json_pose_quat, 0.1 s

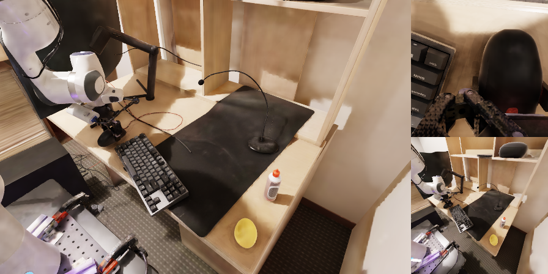R 437 271 20, -2 -2 -100, -1 100 -2, 69. Camera 89 -464 619, 61 45 -65, 58 -81 -1
{"arm": {"position": [0.437, 0.271, 0.020], "rotation": [0.008, 0.005, -1.000, 0.009], "gripper": 0.069}}

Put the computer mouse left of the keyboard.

{"arm": {"position": [0.446, 0.279, 0.009], "rotation": [0.003, -0.004, -1.000, 0.003], "gripper": 0.029}}
